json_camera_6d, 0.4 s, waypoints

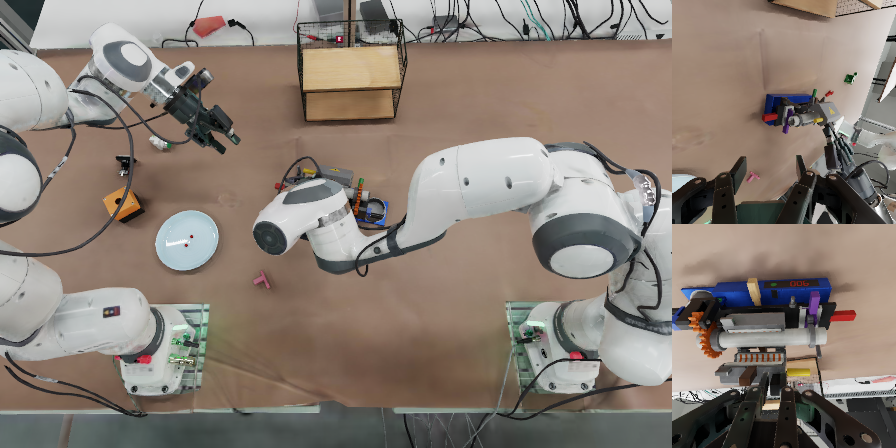R -48 -118 960, 18 -41 90, -97 -23 9, 15. L -277 -204 960, 63 58 52, 74 -24 -63, 60. Camera 1055, -2 -33 -94
{"right": {"position": [-0.048, -0.118, 0.960], "rotation": [-0.169, 0.885, 0.434, -0.969, -0.229, 0.089], "gripper": 0.015}, "left": {"position": [-0.277, -0.204, 0.960], "rotation": [0.242, -0.777, 0.581, 0.739, -0.240, -0.629], "gripper": 0.060}}

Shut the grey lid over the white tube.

{"right": {"position": [-0.055, -0.076, 0.987], "rotation": [-0.148, 0.850, 0.505, -0.969, -0.226, 0.097], "gripper": 0.000}, "left": {"position": [-0.277, -0.204, 0.959], "rotation": [0.242, -0.777, 0.582, 0.739, -0.240, -0.629], "gripper": 0.060}}
